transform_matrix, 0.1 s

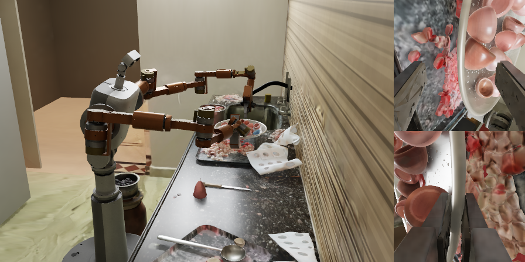R 545 150 109, 8 82 -57, 0 -57 -82, 5. L 594 458 141, -12 -78 -61, -9 -61 79, 41. Camera 539 -1711 817, -10 93 -34, 99 11 0
right matrix: 0.997 0.004 0.077 0.545 -0.060 -0.570 0.819 0.150 0.047 -0.822 -0.568 0.109; gripper: 0.005
left matrix: 0.989 -0.089 -0.122 0.594 -0.151 -0.606 -0.781 0.458 -0.005 0.790 -0.613 0.141; gripper: 0.041

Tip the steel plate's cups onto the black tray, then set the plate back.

right gripper: 0.000
left matrix: 0.989 -0.089 -0.122 0.590 -0.151 -0.606 -0.781 0.440 -0.004 0.790 -0.613 0.125; gripper: 0.033
